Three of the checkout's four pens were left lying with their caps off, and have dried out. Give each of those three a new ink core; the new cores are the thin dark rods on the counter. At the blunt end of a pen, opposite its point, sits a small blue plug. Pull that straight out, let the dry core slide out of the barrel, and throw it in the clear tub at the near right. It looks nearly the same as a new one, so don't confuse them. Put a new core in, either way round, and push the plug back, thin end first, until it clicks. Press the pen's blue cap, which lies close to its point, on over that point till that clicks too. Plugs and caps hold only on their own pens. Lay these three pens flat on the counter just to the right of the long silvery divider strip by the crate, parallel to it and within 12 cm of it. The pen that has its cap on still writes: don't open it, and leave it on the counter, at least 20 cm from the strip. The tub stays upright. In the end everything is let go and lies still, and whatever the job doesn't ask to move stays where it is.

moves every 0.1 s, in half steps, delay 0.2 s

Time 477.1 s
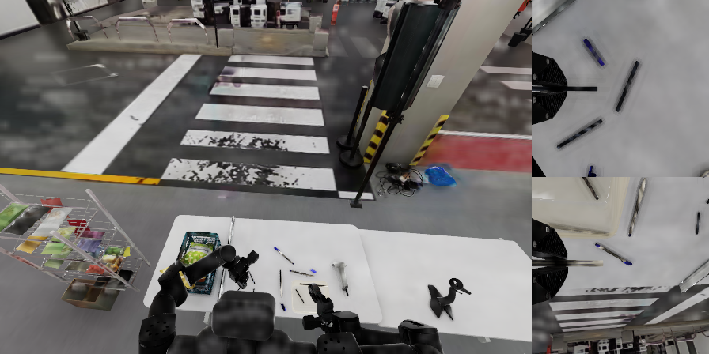C546 R560803350475547585504413550008e617703269 L470829358501600500576499435004e412736324

R450512506e487536520 L493490505500516502497
R454516503 L495490505502516502497
R445520509 L496490503500522500497e495464521
R425520514 L499486504500524500497e494454527
R455512509 L489492510504514501497
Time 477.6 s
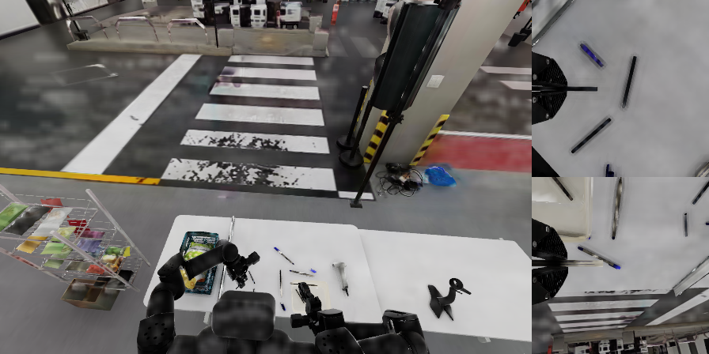C546 R547807352476547585504413550008e613711279 L468826358501600499563499423004e411730328

R457514509 L493492505502514502497
R447522512 L494492503500522502497
R427522514 L501488506500526500497e501456522
R457514509 L502492502500516500497e501460520
R459516509 L495492507502516502497
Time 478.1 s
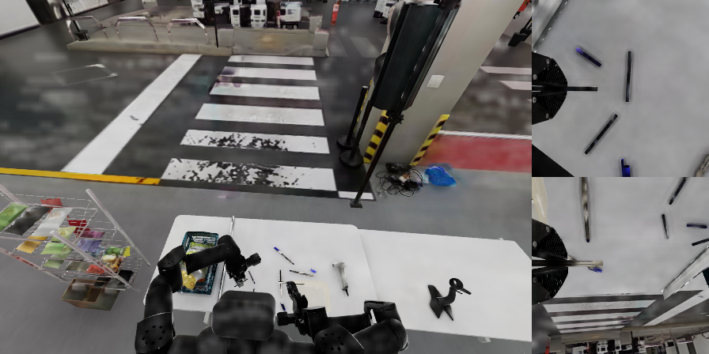C546 R530811356475547584504413550008e604723290 L468824359501600499547499412004e411722333

R447522512 L499492504502522500497
R427522514e448556518 L503488504502524500497
R457514509e468536505 L500492502500514502497
R460516506 L512494502500510502497e516474514
R453520511 L522496501500510500497e523476515
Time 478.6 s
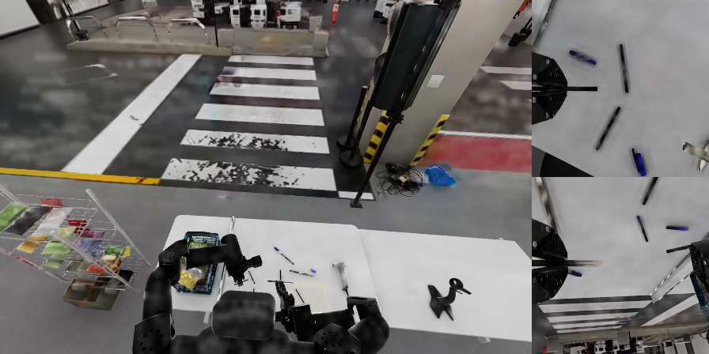C546 R518815358474547584504413550008e595732296 L467822360500600500533500406004e412715336

R443518511 L521494505502510500497
R457516509 L515496504502508500497
R479510505 L510496500
R483506505 L504498499
R481506505 Le507488505
